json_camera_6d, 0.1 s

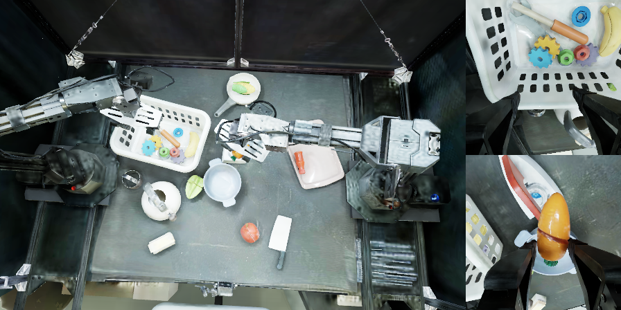R 14 -6 862, -5 25 97, 83 55 -10, 33. L -265 -72 844, -4 27 96, 97 24 -3, 60. Camera 962, 0 -26 -97
{"right": {"position": [0.014, -0.006, 0.862], "rotation": [0.560, -0.795, 0.231, 0.827, 0.554, -0.098], "gripper": 0.033}, "left": {"position": [-0.265, -0.072, 0.844], "rotation": [0.238, -0.933, 0.271, 0.971, 0.239, -0.028], "gripper": 0.060}}

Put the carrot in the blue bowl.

{"right": {"position": [0.009, 0.010, 0.863], "rotation": [0.557, -0.800, 0.222, 0.830, 0.546, -0.111], "gripper": 0.026}, "left": {"position": [-0.260, -0.074, 0.837], "rotation": [0.245, -0.935, 0.258, 0.969, 0.240, -0.048], "gripper": 0.060}}
